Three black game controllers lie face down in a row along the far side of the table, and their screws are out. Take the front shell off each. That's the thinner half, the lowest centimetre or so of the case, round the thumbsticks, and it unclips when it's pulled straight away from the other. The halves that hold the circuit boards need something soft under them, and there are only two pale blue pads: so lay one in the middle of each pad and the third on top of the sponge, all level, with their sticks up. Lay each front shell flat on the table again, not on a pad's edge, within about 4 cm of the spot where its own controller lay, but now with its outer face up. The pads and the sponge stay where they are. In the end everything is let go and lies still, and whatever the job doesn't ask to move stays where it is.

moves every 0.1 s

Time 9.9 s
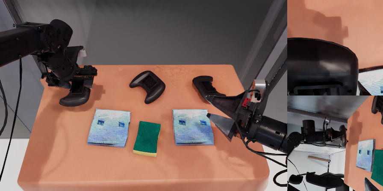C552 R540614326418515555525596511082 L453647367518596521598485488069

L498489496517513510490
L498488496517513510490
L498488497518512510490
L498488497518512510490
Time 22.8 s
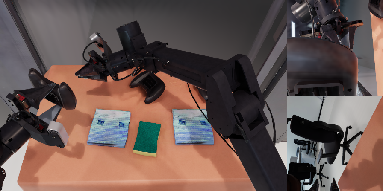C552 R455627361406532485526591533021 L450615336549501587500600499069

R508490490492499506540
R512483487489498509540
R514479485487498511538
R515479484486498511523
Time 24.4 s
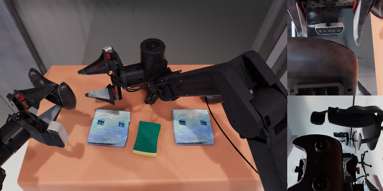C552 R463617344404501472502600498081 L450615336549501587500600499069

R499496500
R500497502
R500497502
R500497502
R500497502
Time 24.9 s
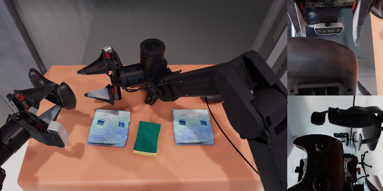C552 R463616344404501473501600498081 L450615336549501587500600499069

R500498502
hold
hold
hold
R494499498
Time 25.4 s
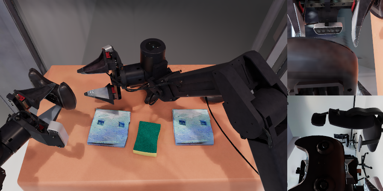C552 R463616344403501474501600499081 L450615336549501587500600499069

R487498496
R478497492
R474499492
R476503493
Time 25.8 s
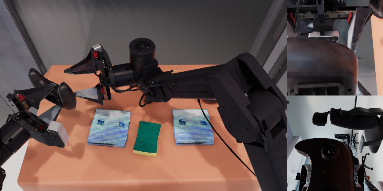C552 R455613341404500473500600500081 L450615336549501587500600499069

R485505497
R489505498
R489505498
R488505496
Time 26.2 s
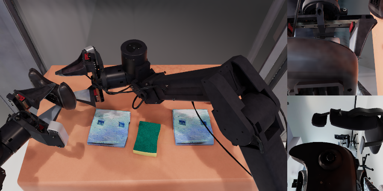C552 R451613339403500474500600499081 L450615336549501587500600499069

R490505495
R492505497
R494505499
R493505498
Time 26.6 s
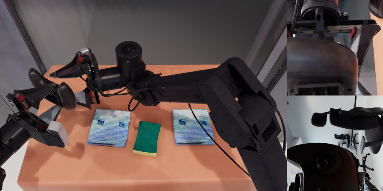C552 R449613338403500474500600499081 L450615336549501587500600499069

R492505497
R493505497
R495505498
R498505500
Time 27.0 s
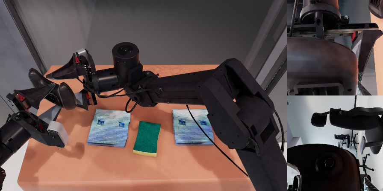C552 R447613337403500474500600499081 L450615336549501587500600499069

R498505500
R498505500
R498505500
R499504500
R500502500
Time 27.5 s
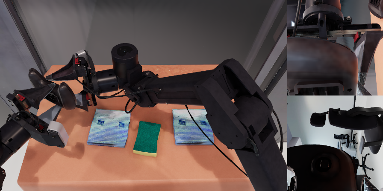C552 R447614337403501474501600499081 L450615336549501587500600499069

hold
hold
R500501500501500501460
R500500500501500501460
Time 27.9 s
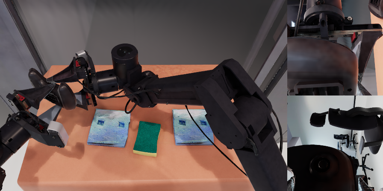C552 R446615337403501474501600499069 L450615336549502587500600498069

R500499500501500501460
R500499500500500500460
R500499500500500500460
hold
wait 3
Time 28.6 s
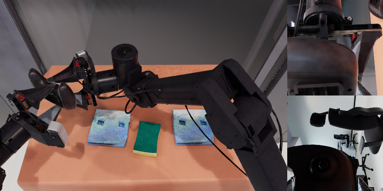C552 R446615337403501474501600499069 L450615336549502587500600498069

L500500500501500500514
L500500500501500500509
L500499500500500500507
hold
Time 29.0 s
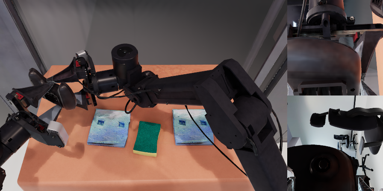C552 R446615337403501474501600499069 L450614336549501587500600500078

L500503500
hold
L499501499
hold
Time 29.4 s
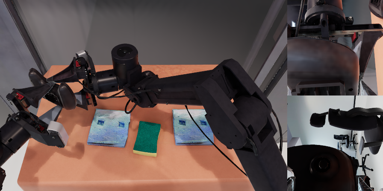C552 R446615337403501474501600499069 L450615336549501587500600499078

L499501498
L499501497
L499502497
L500503498
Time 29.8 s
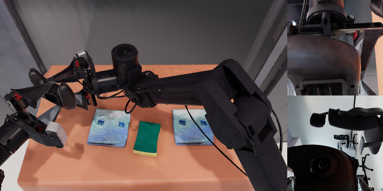C552 R446615337403501474501600499069 L450614335549501587500600500078

L501503499
L501502499
hold
hold
hold
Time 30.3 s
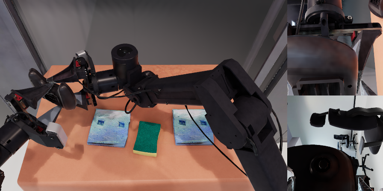C552 R446615337403501474501600499069 L450615335549501587500600499078

hold
hold
L500500500500500500460
L500500500500500500460
L500499500500500500460
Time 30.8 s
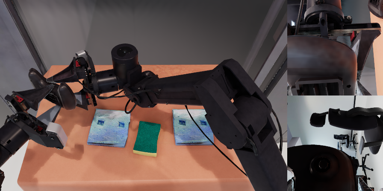C552 R446615337403501474501600499069 L450615335549501587500600499069

L500499500500500500460
L500500500501500500460
hold
hold
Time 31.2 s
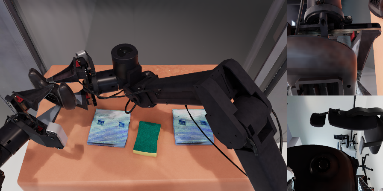C552 R446615337403501474501600499069 L450615335549501587500600499069

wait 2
R501500502
R503500504
R504500506
R505501507
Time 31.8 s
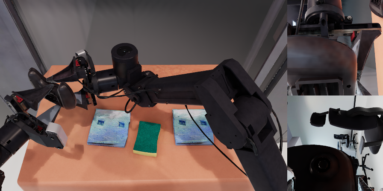C552 R446614337404501474501600499069 L450614335549500587500600500069

R504501506
R503502506
R503502506
R503502506
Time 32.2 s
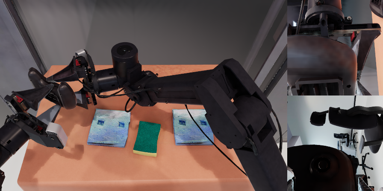C552 R447614337404501473501600499069 L450614335549500587500600500069

R503502506
R503502506
R503502505
R503501505
R502501505
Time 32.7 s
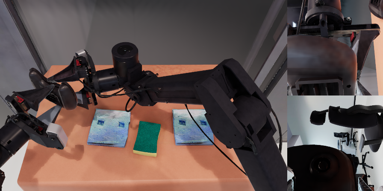C552 R447615337404501472501600499069 L450615335550501587499600500069

R502500505
R501500505
R501500504
R498500498
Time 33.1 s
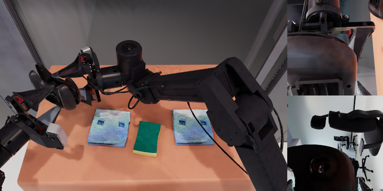C552 R449615341403501476501600499069 L450615335549501587500600499069

R496500492
R496500492
R496500492501497500490
R497500492501497500490
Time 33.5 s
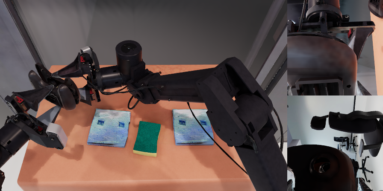C552 R448615341403501476501600499069 L449615335549501587500600499069

R497500493
R499500495
R502500501
R502501502
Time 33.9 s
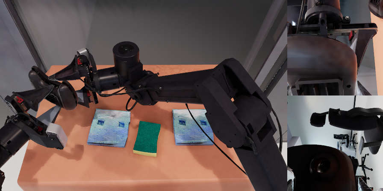C552 R447615339404501474501600500069 L450615335549501587500600499069

R502501502
R501501502
R501500502
R502501504
R502501505
R505501510
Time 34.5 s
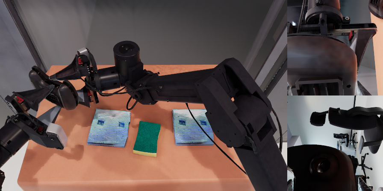C552 R448615339404501473501600500069 L450615335550501587500600499069

R509502516
R512503522
R513502524
R511506522502501497490
